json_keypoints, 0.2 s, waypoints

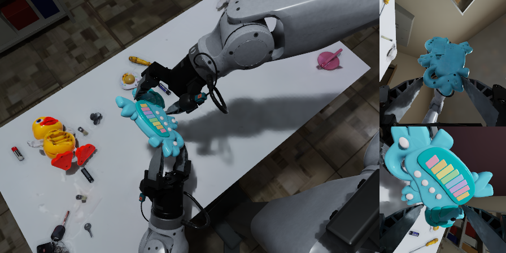R 427 78 241, 31 70 -65, 57 41 71, 79. L 325 101 239, 61 -66 44, 6 59 80, 77. Camera 211 157 747, 23 -20 -95, -66 -75 0
{"right": {"points": [390.0, -5.7, 319.3, 398.3, 57.4, 206.1, 454.9, 98.3, 276.5]}, "left": {"points": [251.8, 180.4, 186.2, 327.7, 129.7, 277.9, 321.5, 72.4, 200.5]}}

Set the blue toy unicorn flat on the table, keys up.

{"right": {"points": [389.7, -3.9, 318.5, 409.7, 66.5, 218.8, 443.6, 91.4, 261.0]}, "left": {"points": [251.8, 180.4, 186.3, 326.4, 117.7, 261.7, 322.8, 84.5, 216.9]}}
